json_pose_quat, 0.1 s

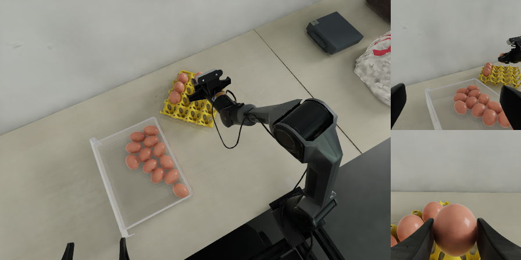R 529 -239 113, 94 0 -34, 0 -100 0, 42. L 167 205 247, 92 -39 -1, -39 -91 -11, 99. Camera 117 -13 755, 35 -17 -92, -46 -89 -1
{"right": {"position": [0.529, -0.239, 0.113], "rotation": [0.001, 0.820, -0.002, 0.572], "gripper": 0.042}, "left": {"position": [0.167, 0.205, 0.247], "rotation": [0.100, 0.689, -0.181, 0.695], "gripper": 0.099}}

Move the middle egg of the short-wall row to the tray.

{"right": {"position": [0.534, -0.238, 0.111], "rotation": [0.000, 0.819, 0.002, 0.574], "gripper": 0.036}}
